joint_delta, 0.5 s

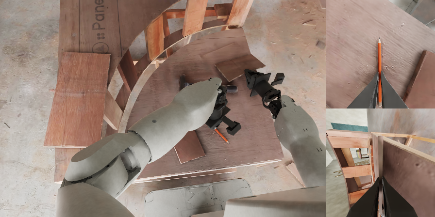R joints 6 -5 -2 75 -89 -16 1, 592 -231 -194, 91 21 -35, -34 -9 -94, 8. L joints 31 22 -73 -79 -33 -6 72, 384 -48 -221, -29 -20 -94, -55 83 -1, 7. Camera 163 240 618, 35 -11 -93, -13 -99 7

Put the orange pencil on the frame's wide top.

R531504496648476472382492 L510557534367528568565493
